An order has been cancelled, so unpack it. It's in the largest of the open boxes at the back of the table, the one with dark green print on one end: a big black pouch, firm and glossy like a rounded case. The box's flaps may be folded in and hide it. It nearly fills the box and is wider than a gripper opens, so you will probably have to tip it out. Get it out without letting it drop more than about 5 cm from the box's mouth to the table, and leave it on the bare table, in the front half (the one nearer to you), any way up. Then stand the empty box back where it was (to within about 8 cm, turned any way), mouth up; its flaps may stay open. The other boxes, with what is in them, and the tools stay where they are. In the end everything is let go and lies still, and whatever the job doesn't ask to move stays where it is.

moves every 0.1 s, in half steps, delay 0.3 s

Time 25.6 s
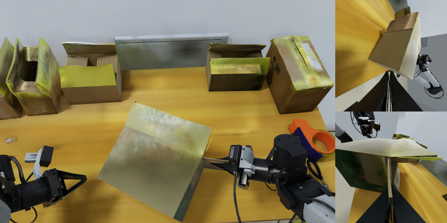C558 R528681319408528528523480595002 L447679308577548542553415501005

R488510435476462518498 L515502491487498489500
R488506437478462516498 L507502495493500493500
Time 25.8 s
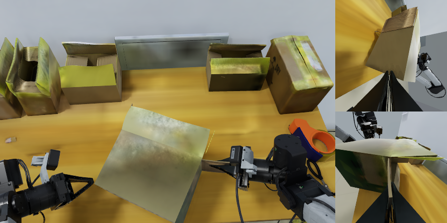C558 R527680317406525523519483597002 L452679306578545544551414497005

R487494443484466517498 L506500497
R489486449490468517498 L504500496
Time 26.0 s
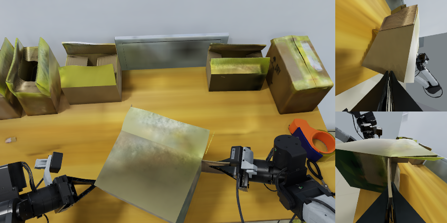C558 R527681317406525522518485597002 L454679305579544544548412500005

R490482453493472515498 L504500496
R490480459495474514498 L504500498
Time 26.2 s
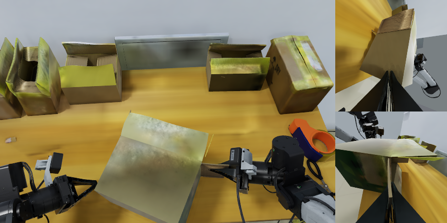C558 R527683315405525518516489598002 L454679304579544543547412502005

R491482465497478512498 L504500498
R493484471497482510498 L504500498
